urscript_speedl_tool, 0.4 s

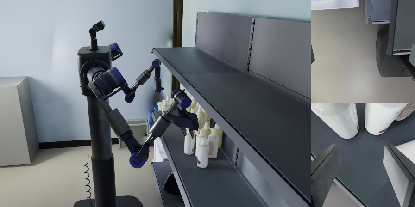R 188 707 1422, 26 90 35, 79 1 -62, 40. L 14 773 2259, -1 100 -1, 10 -1 -99, 90. Camera 870, 0 34 94, 100 0 0

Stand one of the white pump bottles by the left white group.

speedl(in_tool([0.098, -0.041, -0.060, 0.28, 0.62, -0.44]), a=5) # right
rq_move(141) # right
speedl(in_tool([0.000, 0.000, 0.000, 0.00, 0.00, 0.00]), a=5) # left
rq_move(1) # left
